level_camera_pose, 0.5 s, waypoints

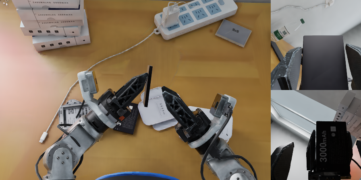R 56 561 256, -63 -39 67, 2 85 52, 72. L 15 559 288, 73 -34 59, 3 -85 -53, 48. Camera 739, 0 91 43, 100 0 0
R514640314437461567502585552072 L504640322573466559503415447048

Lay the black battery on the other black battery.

R511641314437461567502585552072 L504637322569461561498415448034
